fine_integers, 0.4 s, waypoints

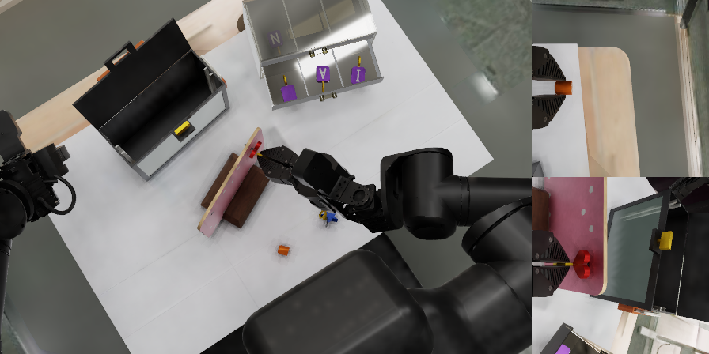R 339 -105 110, 68 34 -65, 45 -89 0, 4. L 565 230 69, 34 -2 -94, -8 -100 -1, 16. Camera 145 22 1338, 14 -9 -99, -54 -84 0
33868,-10520,11045,-26136,-6269,-12112,355,56460,23046,6890,30862,-1327,5418,1640

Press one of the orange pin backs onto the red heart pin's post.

33887,-10540,11054,-26134,-6264,-12111,0,52497,22342,8409,29035,-8139,7191,0
